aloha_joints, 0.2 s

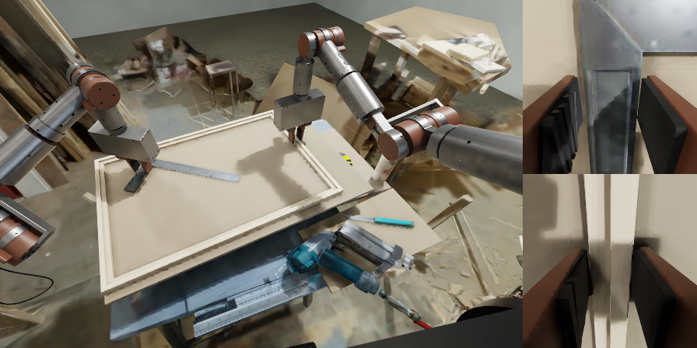R joints -25 84 82 -45 12 109 -1, 749 -235 106, 0 -1 -100, 27 -96 1, 23. L joints -143 -81 132 -79 -39 109 -30, 700 238 105, 7 -3 -100, -41 -91 0, 30. Torso joints 542. Base. Head -11 49. Camera 154 -13 632, 65 -12 -75, -18 -98 0
[-2.489, -1.420, 2.297, -1.373, -0.687, 1.896, -0.518, 0.42, -0.443, 1.458, 1.424, -0.788, 0.212, 1.896, -0.024, 0.32, 0.542, 0.000, 0.000, 0.000, -0.186, 0.849]

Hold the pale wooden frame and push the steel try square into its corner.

[-2.471, -1.412, 2.272, -1.400, -0.665, 1.924, -0.635, 0.28, -0.443, 1.458, 1.424, -0.788, 0.212, 1.896, -0.024, 0.23, 0.542, 0.000, 0.000, 0.001, -0.185, 0.848]
